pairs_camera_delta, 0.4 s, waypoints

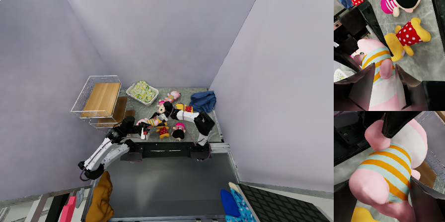R -118 98 848, -82 54 -18, -52 -84 -12, 74. L -137 129 774, 82 8 56, -17 98 11, 35. Camera 971, 1 -52 -86

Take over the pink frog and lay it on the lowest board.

R: position x=-11 y=-9 z=+1 rotation rx=-0.5 ry=+0.2 rz=+2.2 grip=-41 | L: position x=-2 y=-23 z=-54 rotation rx=+5.7 ry=+6.5 rz=-10.5 grip=+1
